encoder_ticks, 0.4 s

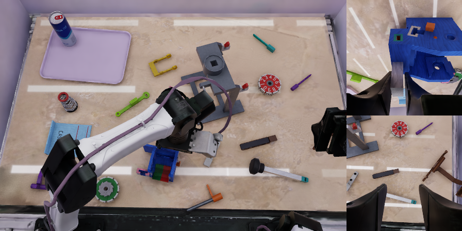R joints -20 49 70 -58 -19 -15, 228 -337 286, 82 5 -57, 6 -100 0, 50. L joints -53 116 99 -73 0 49, 245 35 93, 0 1 -100, -98 19 0, 16. Camera 1 -10 907, 37 3 -93, 2 -100 -2
1822,2602,2843,1389,1827,1882,50,1441,3369,3170,1223,2046,2611,16

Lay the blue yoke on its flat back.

1822,2602,2843,1389,1827,1882,50,1444,3370,3171,1220,2050,2610,41
